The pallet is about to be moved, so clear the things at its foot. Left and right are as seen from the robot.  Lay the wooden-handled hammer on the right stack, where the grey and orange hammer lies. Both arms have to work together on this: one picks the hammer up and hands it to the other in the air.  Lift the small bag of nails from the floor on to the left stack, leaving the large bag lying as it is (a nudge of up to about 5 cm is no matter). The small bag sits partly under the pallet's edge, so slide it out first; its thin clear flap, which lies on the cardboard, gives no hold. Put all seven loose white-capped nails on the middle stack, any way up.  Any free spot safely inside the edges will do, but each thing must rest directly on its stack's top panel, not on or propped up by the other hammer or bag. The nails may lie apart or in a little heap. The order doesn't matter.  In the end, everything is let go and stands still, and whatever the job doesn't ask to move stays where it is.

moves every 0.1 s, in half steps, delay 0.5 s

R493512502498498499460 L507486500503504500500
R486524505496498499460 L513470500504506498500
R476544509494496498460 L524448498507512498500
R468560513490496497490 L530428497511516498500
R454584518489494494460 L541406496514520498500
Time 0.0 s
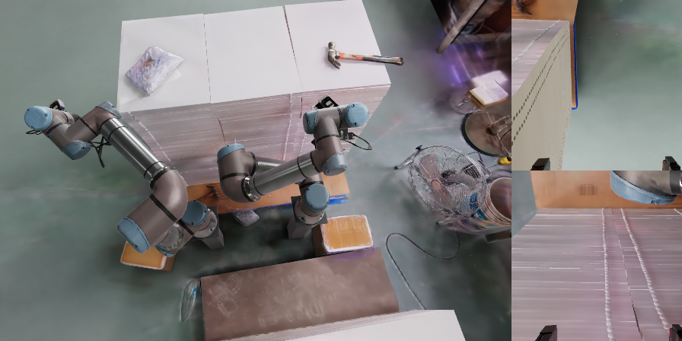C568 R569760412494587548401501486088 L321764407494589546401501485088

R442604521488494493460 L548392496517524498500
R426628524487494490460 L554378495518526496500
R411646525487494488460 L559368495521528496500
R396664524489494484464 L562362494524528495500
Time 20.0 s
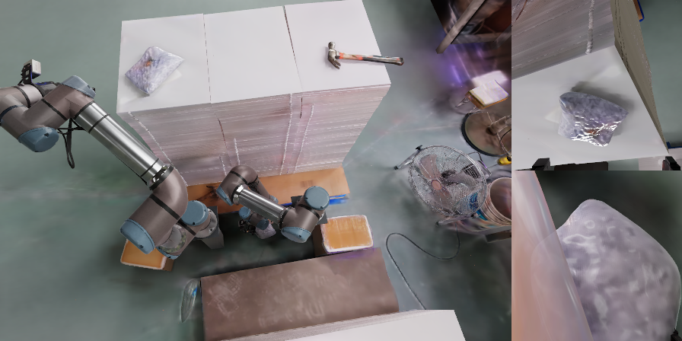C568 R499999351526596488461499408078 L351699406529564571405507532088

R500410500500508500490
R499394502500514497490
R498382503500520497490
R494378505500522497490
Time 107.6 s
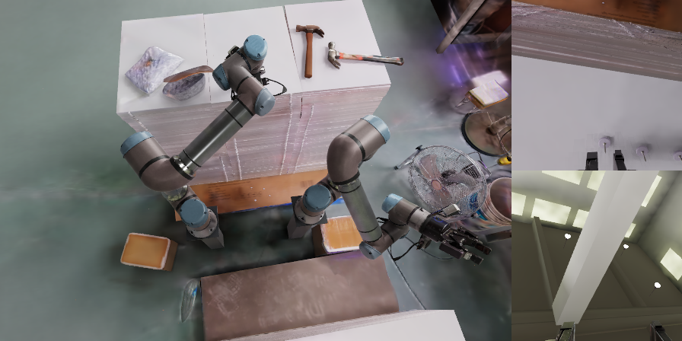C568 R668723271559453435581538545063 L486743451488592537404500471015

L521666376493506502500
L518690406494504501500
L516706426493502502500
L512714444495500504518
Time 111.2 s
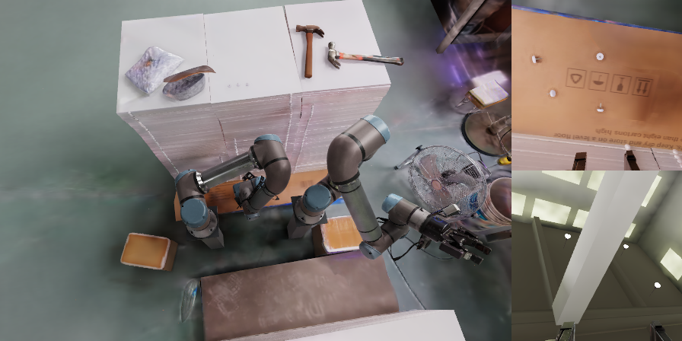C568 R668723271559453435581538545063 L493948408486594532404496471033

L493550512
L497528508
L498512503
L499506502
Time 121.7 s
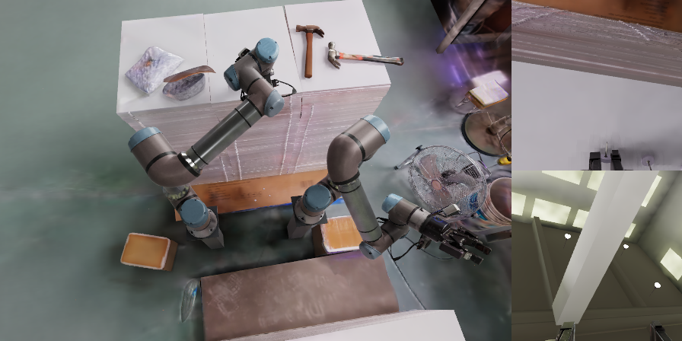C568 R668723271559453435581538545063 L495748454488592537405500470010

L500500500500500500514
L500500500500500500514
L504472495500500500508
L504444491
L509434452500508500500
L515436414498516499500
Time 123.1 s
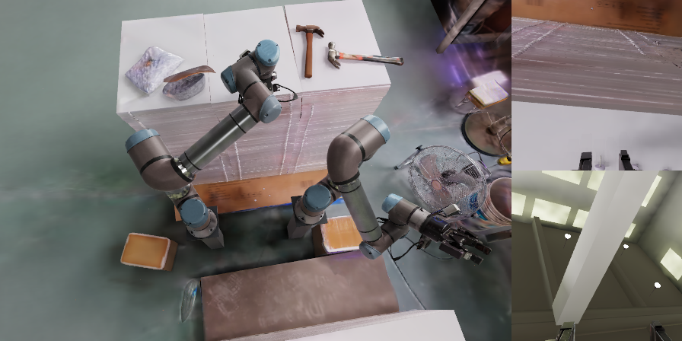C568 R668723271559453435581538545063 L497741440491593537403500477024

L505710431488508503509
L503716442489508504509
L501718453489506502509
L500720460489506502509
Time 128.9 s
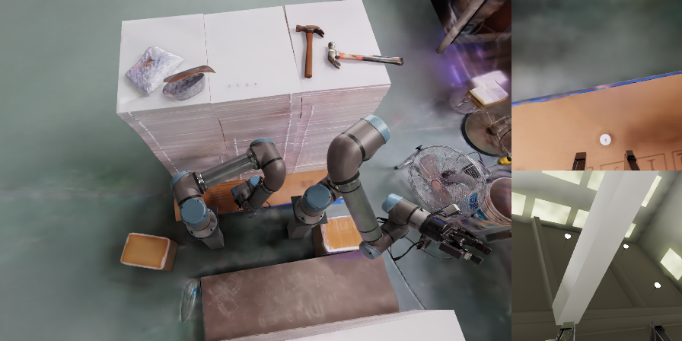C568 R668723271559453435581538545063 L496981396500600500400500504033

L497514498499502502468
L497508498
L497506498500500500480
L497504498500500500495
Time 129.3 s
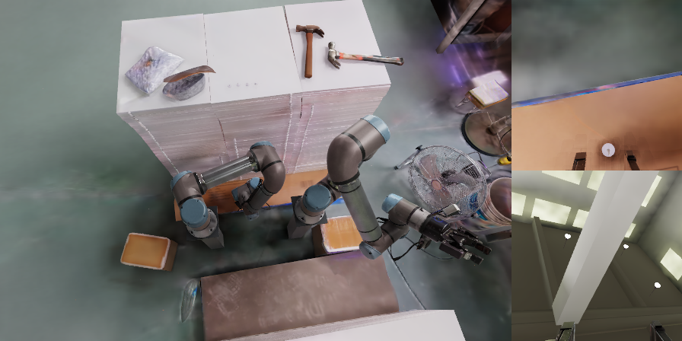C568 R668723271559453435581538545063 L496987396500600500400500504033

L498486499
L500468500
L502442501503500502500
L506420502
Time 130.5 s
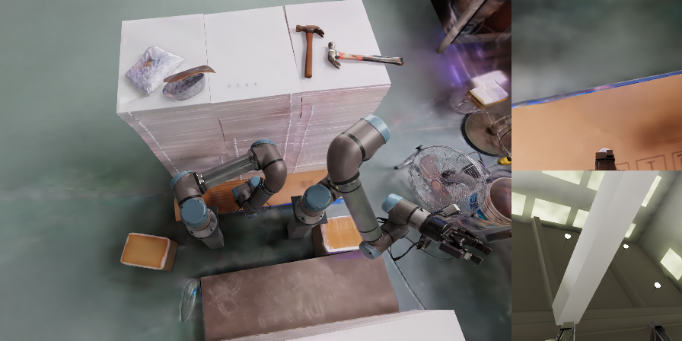C568 R668723271559453435581538545063 L496980396498600501400498505001

L506406505
L503436502
L502462501
L502480501
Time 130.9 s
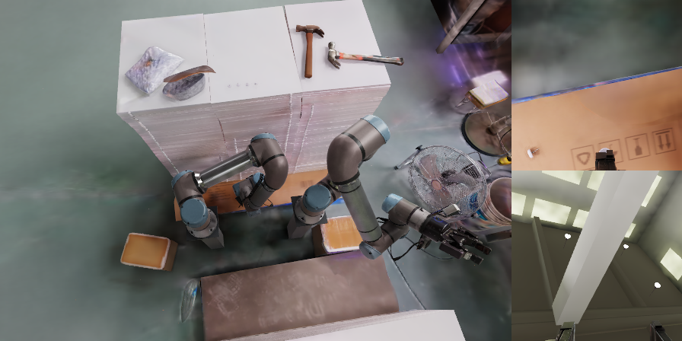C568 R668723271559453435581538545063 L497961396495600503400495505001

L502488501
L502492501
L502494501
hold
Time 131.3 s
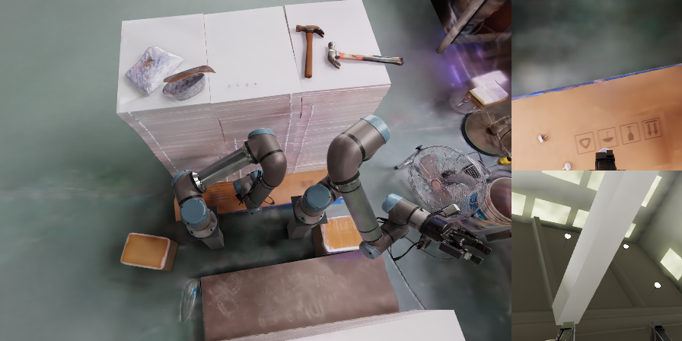C568 R668723271559453435581538545063 L498949397495600504400494505001

hold
hold
hold
hold
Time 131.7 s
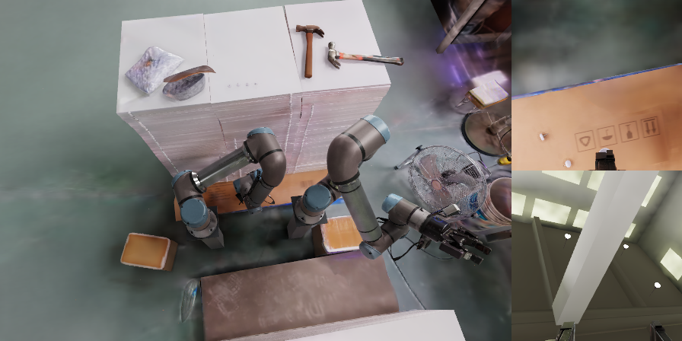C568 R668723271559453435581538545063 L498947397494600504400494505001

L502470501
L505438504502500501500
L509392504502500504500
L512358507
L516328509504500505500
L516308509
L516296509505500504500
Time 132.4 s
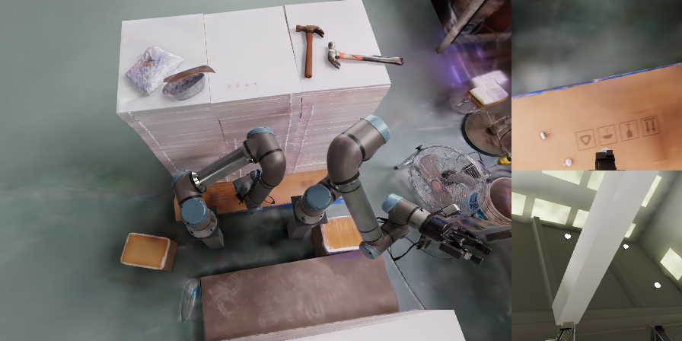C568 R668723271559453435581538545063 L498946397495600505400494505001

L516288509505500504500
L516284509506500502500
L514282508506500502500
L513280510506500502500
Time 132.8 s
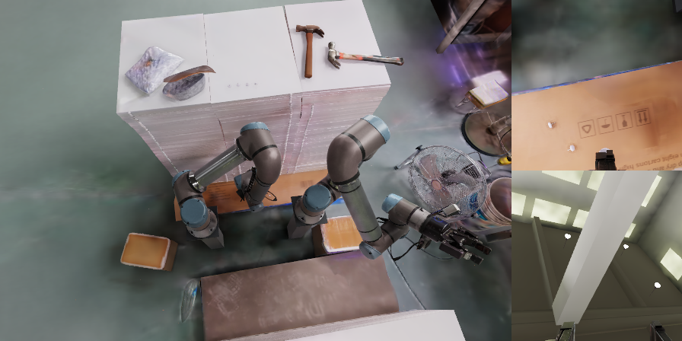C568 R668723271559453435581538545063 L500931398493600505400493505001

L511280508506500502500
L511280508506500502500
L513280510507500500500
L513278510507500500500
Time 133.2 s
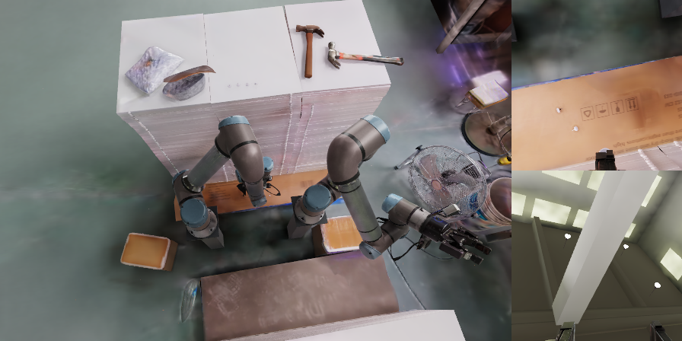C568 R668723271559453435581538545063 L502905399492599507400491505001

L513278510507500500500
L512278511507500500500
L510278510507500500500
L509276512508500499500
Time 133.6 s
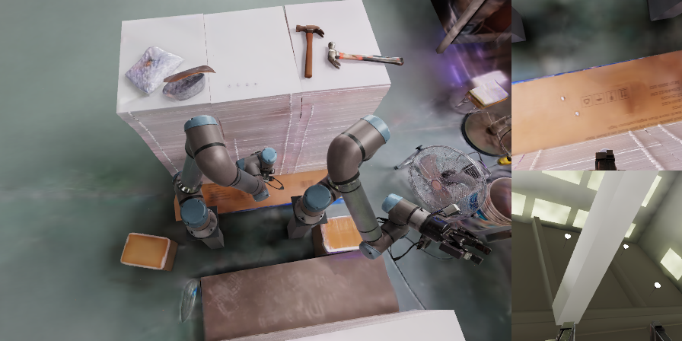C568 R668723271559453435581538545063 L504879400491599510401490505001

L509276512508500499500
L508276513508500499500
L508278516507500498500
L506278519506500499500
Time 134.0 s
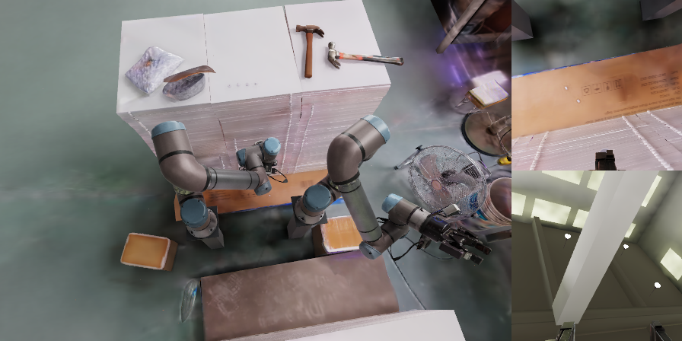C568 R668723271559453435581538545063 L506853402490599513401490504001

L506278522504500498500
L504278528
L501278531504500498500
L500280540
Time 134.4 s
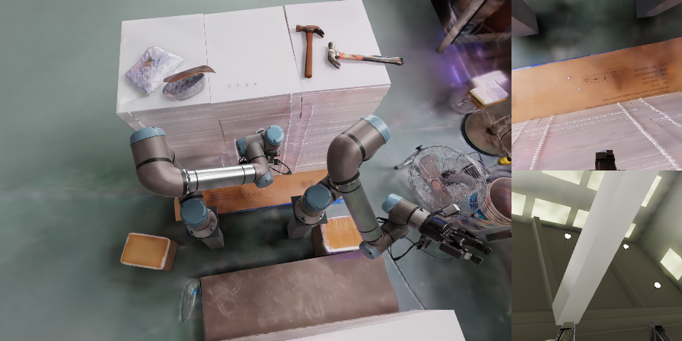C568 R668723271559453435581538545063 L507830403491598516401490504001

L501282546501500496500
L498286556
L498292566496498495500
L494300584494498495500
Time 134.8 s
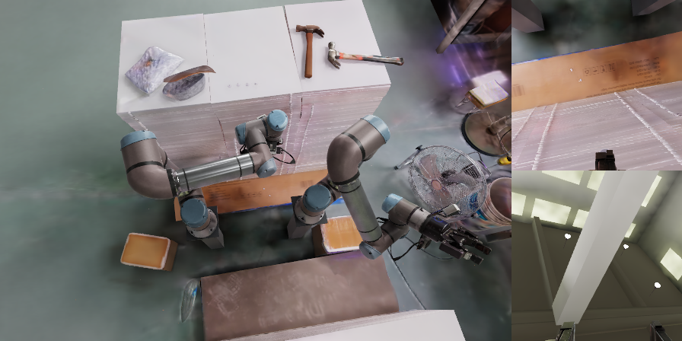C568 R668723271559453435581538545063 L509800406491598518401490504001

L494306598492498494500
L489332624489498494500
L487354646488500493500
L484396661485500494500
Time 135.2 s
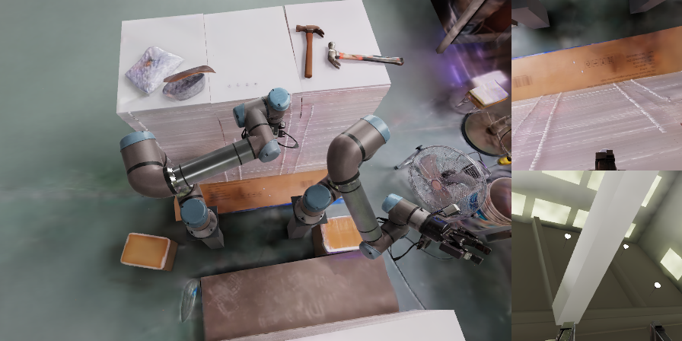C568 R668723271559453435581538545063 L509774411493598519400492504001

L482430670485500494500
L483468662482502494500
L483496652479502494500
L485526619479502494500
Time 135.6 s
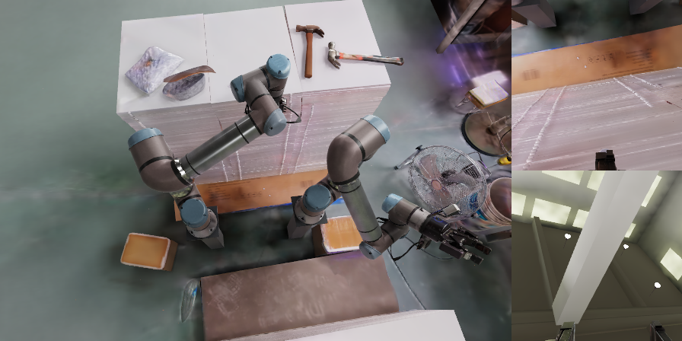C568 R668723271559453435581538545063 L509753420494598517400494503001

L488546589481502496500
L492556557485502496500
L495558534491500498500
L498544519
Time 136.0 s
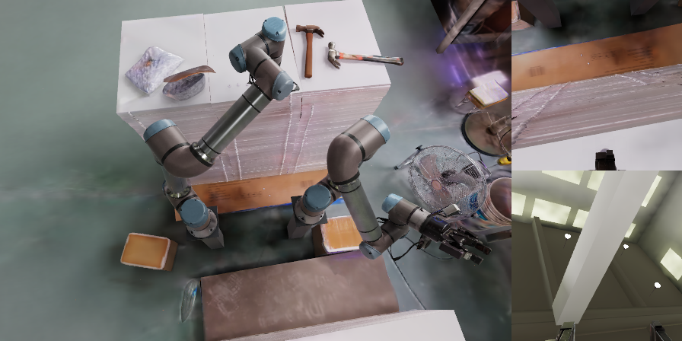C568 R668723271559453435581538545063 L507740439497599511400497503001

L500532510
L501518506
L500508503
hold
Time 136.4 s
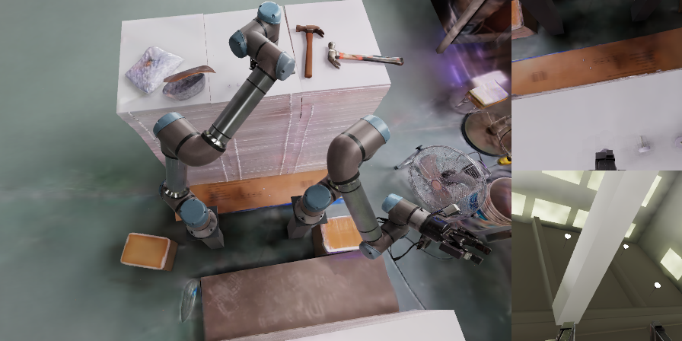C568 R668723271559453435581538545063 L505743453499600502400499505001

hold
hold
hold
hold
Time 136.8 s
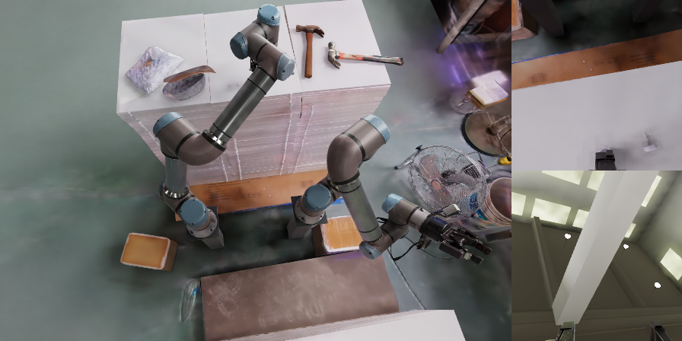C568 R668723271559453435581538545063 L505748455499600500400499504001

L497500500500500500514
L497500500500500500514
L500500500500500500514
L500500500500500500514
L500472500
L500444500
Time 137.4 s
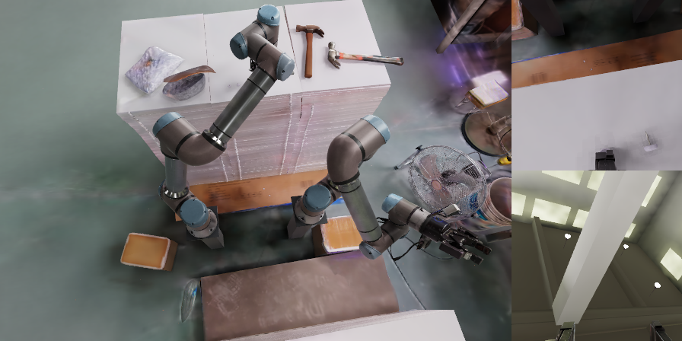C568 R668723271559453435581538545063 L505749455499600500400499504001

L506438459509500502500
L510444420518500506500
L517470368524500508500
L519492326527502508500
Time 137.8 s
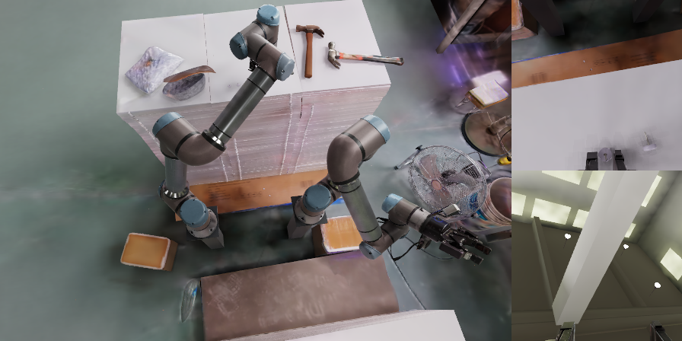C568 R668723271559453435581538545063 L505749455499600500400499504015

L520542314525504507500
L520584312524508505500
L516632334521510506500
L513668357519514504500
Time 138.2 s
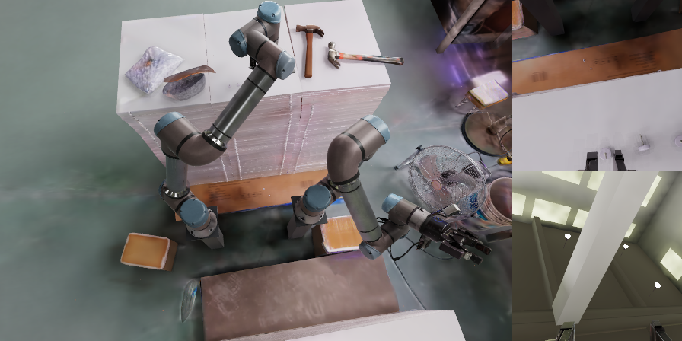C568 R668723271559453435581538545063 L505743453499600502400499504015

L508696386515516504500
L504714408513518502500
L502726428509518502518
L501732443506518502518
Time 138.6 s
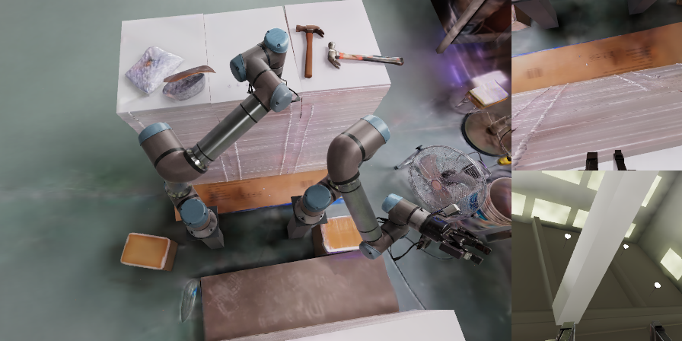C568 R668723271559453435581538545063 L508745430496599514400495505015

L498736456504518501518
L497738465504518501518
L495740474503518500507
L494740478503518500500
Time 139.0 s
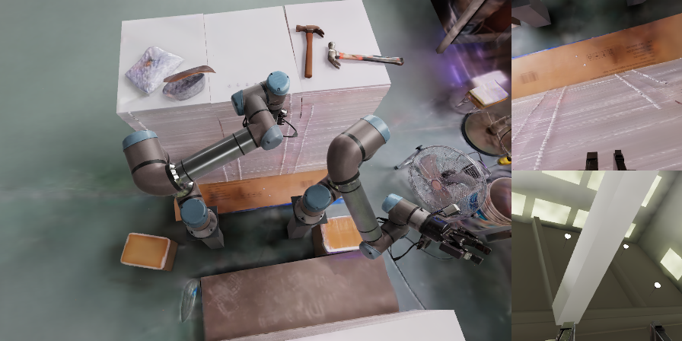C568 R668723271559453435581538545063 L510767415495598521401493511015

L492740481500518500500
L491742486500518500500
L490740487500518500500
L488740489500518500500
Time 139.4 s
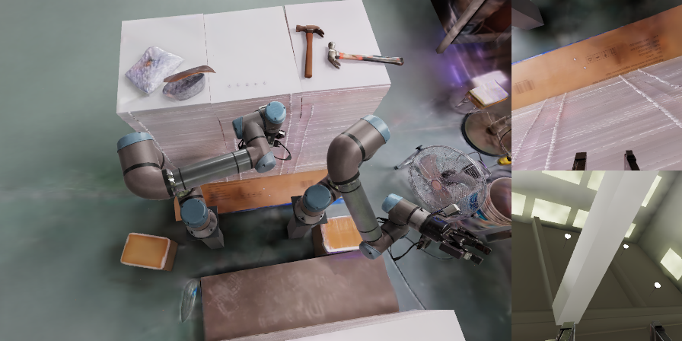C568 R668723271559453435581538545063 L510791410496597523402492517033

L487740490500518500500
L486740492500518497500
L485740494500518497500
L485740494500518497500
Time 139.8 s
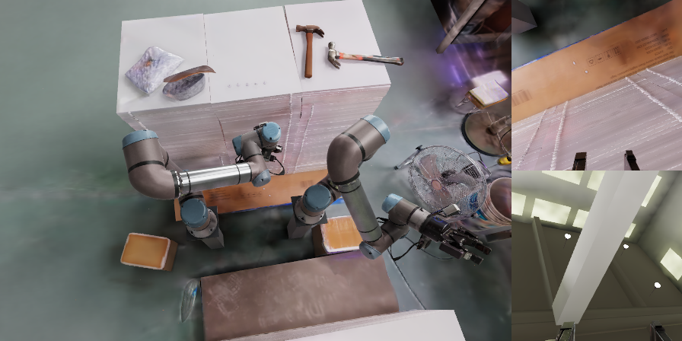C568 R668723271559453435581538545063 L509823408499597524404492526033

L482740494500516497500
L482740494500518497500
L481740496502518497500
L482740497502518497500
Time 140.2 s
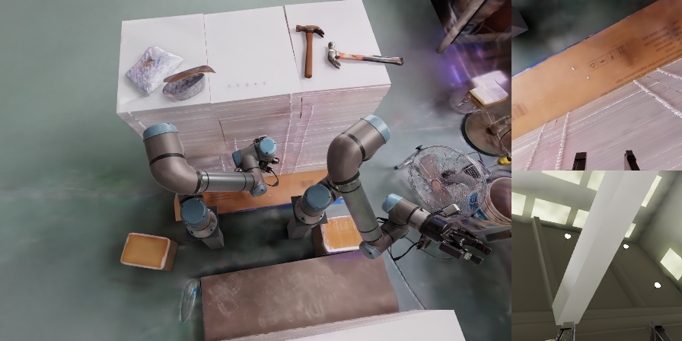C568 R668723271559453435581538545063 L509852407501597524406493533033

L482740497504518495500
L483740500505518494500
L486740502506518492500
L486740502506518492500
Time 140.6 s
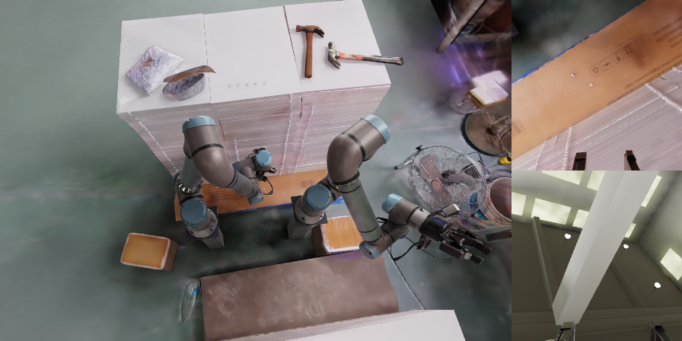C568 R668723271559453435581538545063 L507881406504597524408494540033

L488740506507518490500
L491738508507518490500
L496726512508518489500
L501714516508516489500
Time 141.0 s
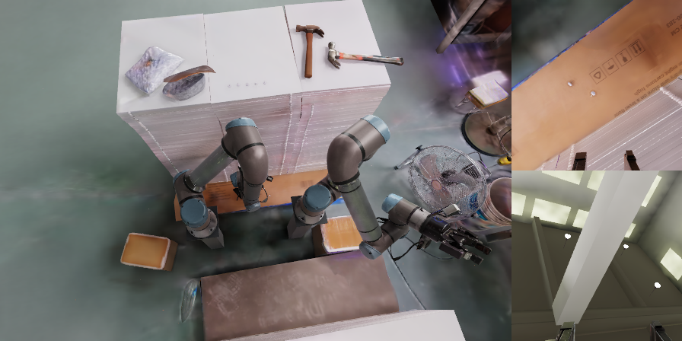C568 R668723271559453435581538545063 L506910406508597525411496546033

L504692518510514490500
L509672522510514490500
L510646523509512492500
L510624523508510493500
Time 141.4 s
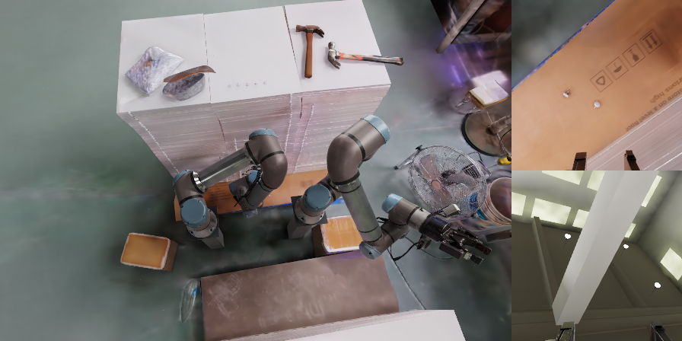C568 R668723271559453435581538545063 L506938407514595527415498553033

L507588518505506494500
L504558511502504497500
L501534506
L500518503
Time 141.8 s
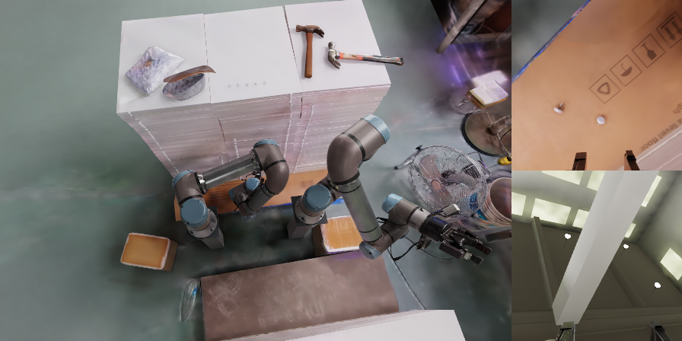C568 R668723271559453435581538545063 L506959409519594529418499558033

L500510500
L498506499
L498504499
hold
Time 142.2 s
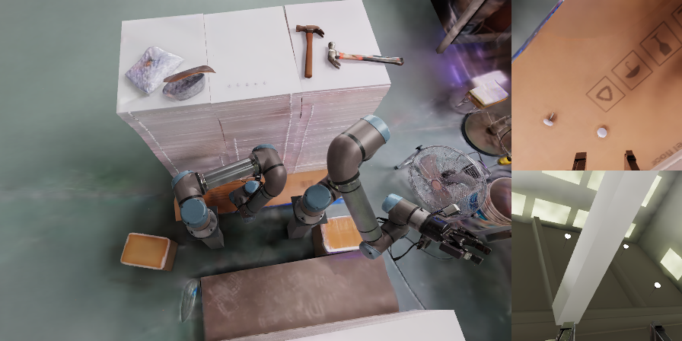C568 R668723271559453435581538545063 L508973412523592531420500561033

hold
hold
hold
hold
